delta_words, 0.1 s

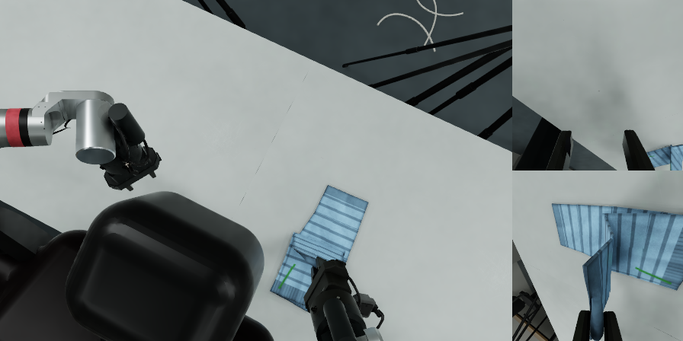R 137 964 -5, 11 88 47, -37 47 -80, 11. L -267 983 196, 1 100 0, 84 -1 54, 44. Camera 1131, 0 98 21, 100 0 0

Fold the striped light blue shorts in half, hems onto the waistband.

R left 23 down 40 near 50 tipaway 7 cw 1 tipright 1 close 11 L right 0
